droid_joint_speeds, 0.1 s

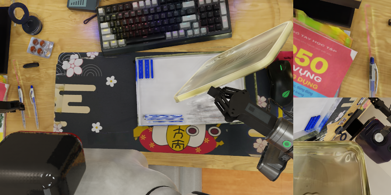R joints -24 101 -56 -77 -55 -109 -54, 208 -250 239, 56 83 -4, -60 44 67, 2. L joints -7 -63 116 121 -64 -84 -54, 178 327 35, 0 0 -100, 21 -98 0, 24. Camera 141 -208 854, 8 16 -98, 1 -99 -16

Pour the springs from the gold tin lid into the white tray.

[0.01, -0.01, 0.00, -0.02, 0.00, 0.02, 0.02, 1.00, 0.00, 0.00, 0.00, 0.00, 0.00, 0.00, 0.00, 0.61]
